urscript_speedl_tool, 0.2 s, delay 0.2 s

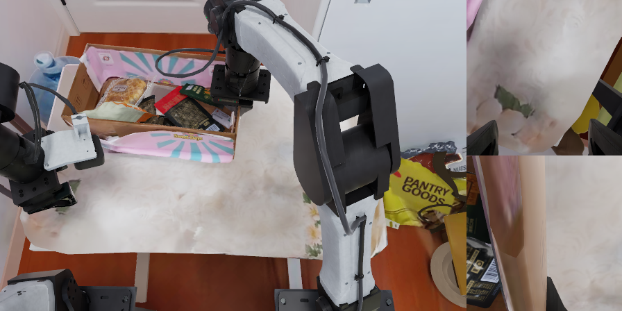R 10 611 386, -4 100 -2, 99 4 -11, 4. L -275 559 213, 15 99 7, 41 0 -91, 65. Camera 707, 0 91 42, 100 0 0

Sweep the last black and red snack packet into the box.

speedl(in_tool([0.034, -0.041, 0.018, 0.00, -0.03, -0.20]), a=5) # right
rq_move(255) # right
speedl(in_tool([0.000, 0.000, 0.000, 0.00, 0.00, 0.00]), a=5) # left
rq_move(86) # left
